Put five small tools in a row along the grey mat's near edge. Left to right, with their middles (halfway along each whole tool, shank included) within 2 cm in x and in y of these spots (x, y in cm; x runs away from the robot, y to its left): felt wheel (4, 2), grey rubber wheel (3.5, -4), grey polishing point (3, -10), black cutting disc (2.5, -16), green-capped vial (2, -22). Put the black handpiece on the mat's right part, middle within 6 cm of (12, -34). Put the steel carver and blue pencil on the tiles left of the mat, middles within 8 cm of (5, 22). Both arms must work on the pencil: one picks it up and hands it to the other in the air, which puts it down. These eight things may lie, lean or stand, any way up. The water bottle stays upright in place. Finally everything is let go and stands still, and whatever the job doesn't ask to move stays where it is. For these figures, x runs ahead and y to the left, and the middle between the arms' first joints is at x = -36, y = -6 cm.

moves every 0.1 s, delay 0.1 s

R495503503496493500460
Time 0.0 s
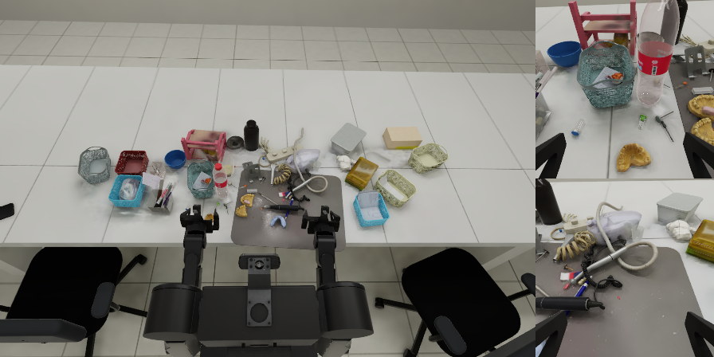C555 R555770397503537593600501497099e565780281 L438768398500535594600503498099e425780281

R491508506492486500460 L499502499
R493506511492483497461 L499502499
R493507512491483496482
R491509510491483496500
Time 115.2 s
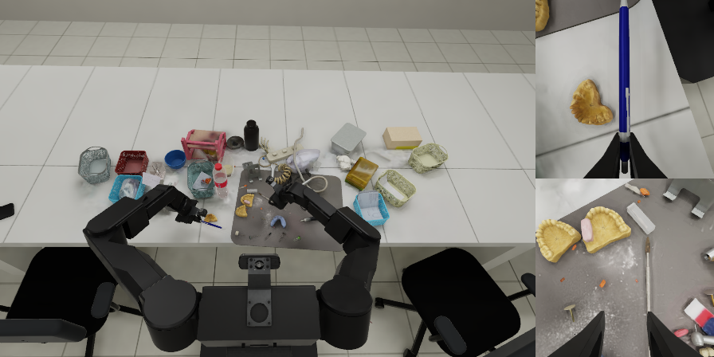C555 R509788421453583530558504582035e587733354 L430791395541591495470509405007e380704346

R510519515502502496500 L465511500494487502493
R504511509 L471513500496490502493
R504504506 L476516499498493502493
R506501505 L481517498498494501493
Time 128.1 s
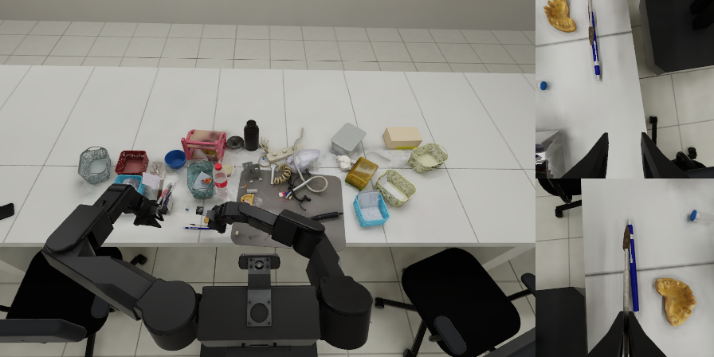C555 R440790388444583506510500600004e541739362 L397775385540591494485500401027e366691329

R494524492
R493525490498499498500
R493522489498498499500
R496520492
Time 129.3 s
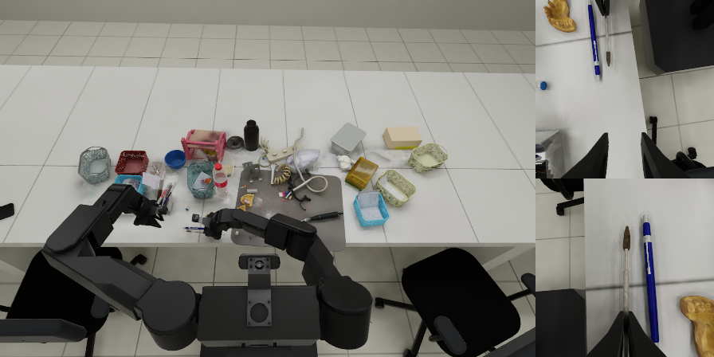C555 R436799385444583505508500600004e535741360 L397775385540591494485500401027e366691329

R501508498
R501507498
R501507498
R500505498
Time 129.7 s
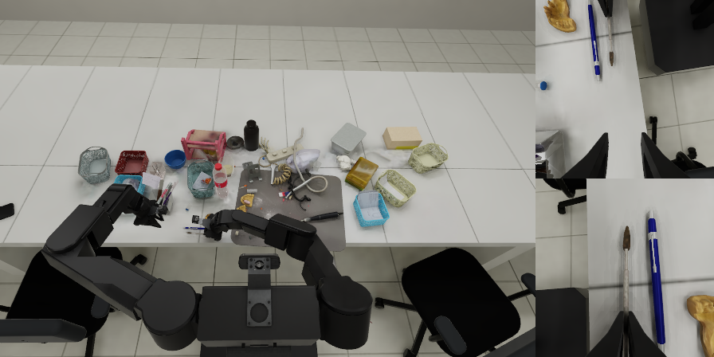C555 R436801385445583504508500600004e535741360 L397775385540591494485500401027e366691329

R500503499
hold
hold
hold
R500501499500499499519
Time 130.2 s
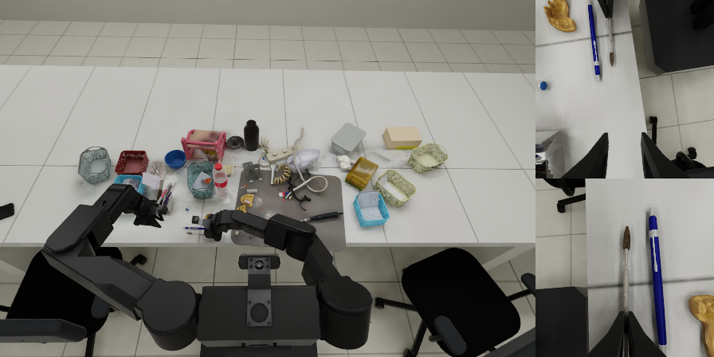C555 R436801385445583504508500600004e534741360 L397775385540591494485500401027e366691329

R500500499500499499519
R499500500500500500513
hold
hold
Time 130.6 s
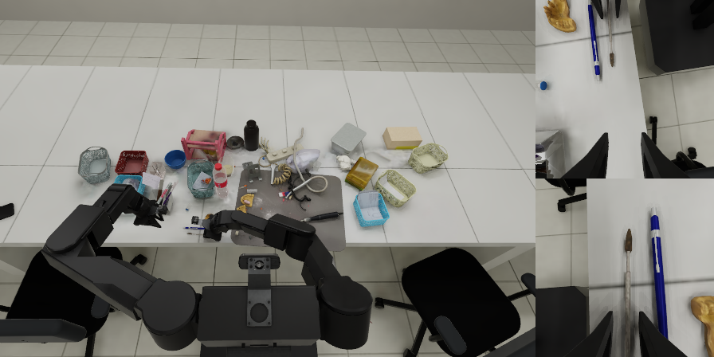C555 R436801384445584504507500600021e534741360 L397775385540591494485500401027e366691329

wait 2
R502486503
R503471504
R510457500
R521449502502499503500
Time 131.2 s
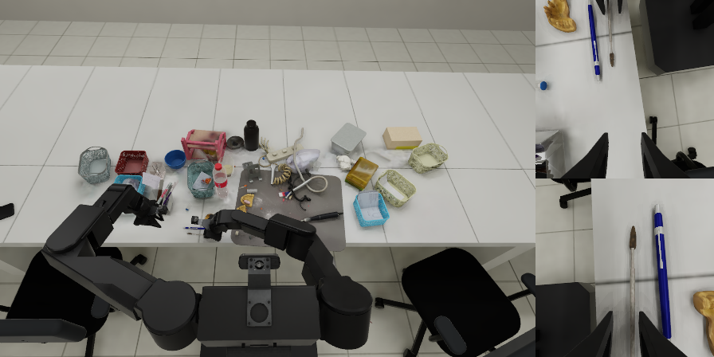C555 R438796383448585502508502600021e538740361 L397775385540591494485500401027e366691329

R529456500502499503500
R528463496502499503500
R515476495501499503500
R504485497501498503500
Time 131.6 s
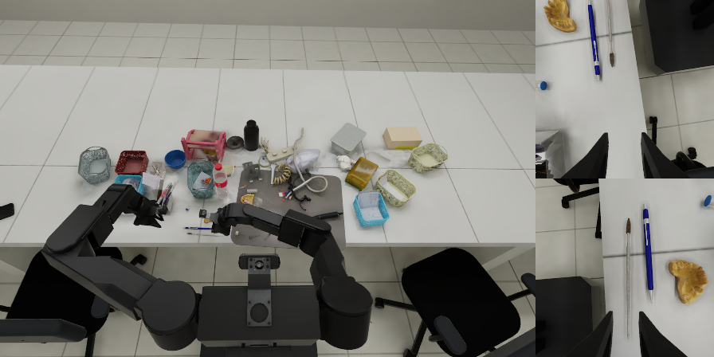C555 R448786383447585503508501600021e548739362 L397775385540591494485500401027e366691329

R499491500
R499492501
R499492501
R500492501
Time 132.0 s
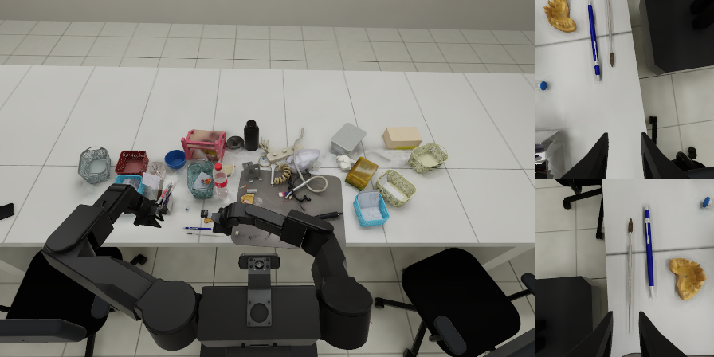C555 R448784383447585503507501600021e550738362 L397775385540591494485500401027e366691329

R499493501
R499496500
hold
hold
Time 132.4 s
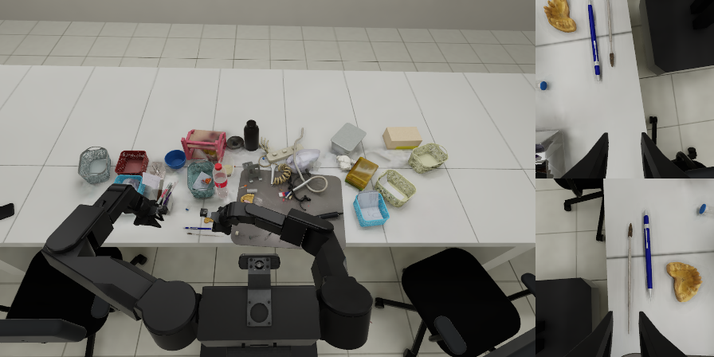C555 R448783383446584503507501600021e550738362 L397775385540591494485500401027e366691329

hold
hold
hold
hold
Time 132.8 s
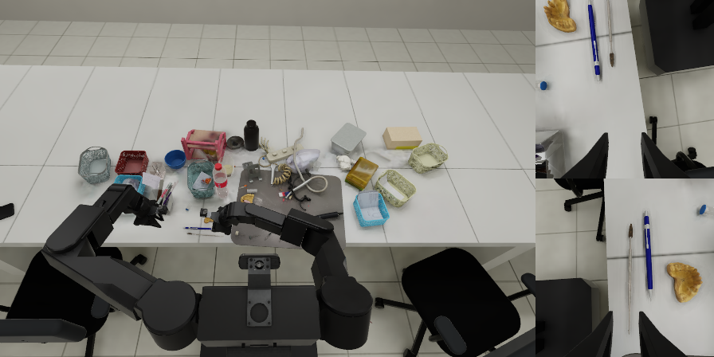C555 R448783383446584503507501600021e550738362 L397775385540591494485500401027e366691329

hold
hold
hold
hold
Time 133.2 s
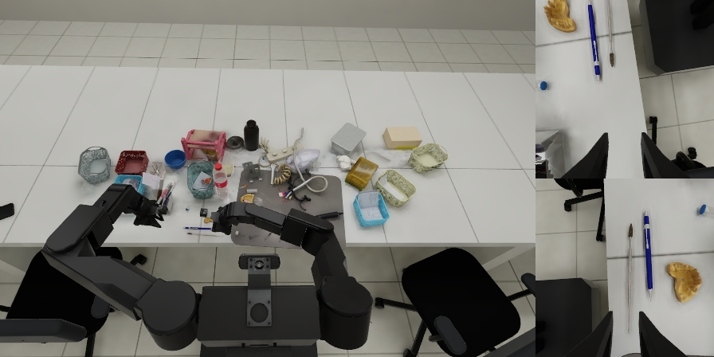C555 R448783383446584503507501600021e550738362 L397775385540591494485500401027e366691329

hold
hold
hold
hold
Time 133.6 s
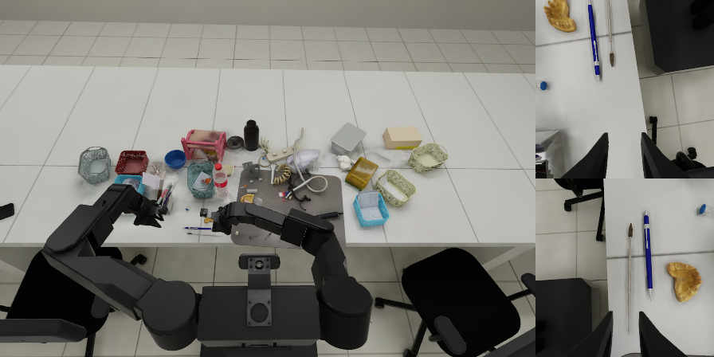C555 R448783383446584503507501600021e550738362 L397775385540591494485500401027e366691329

done
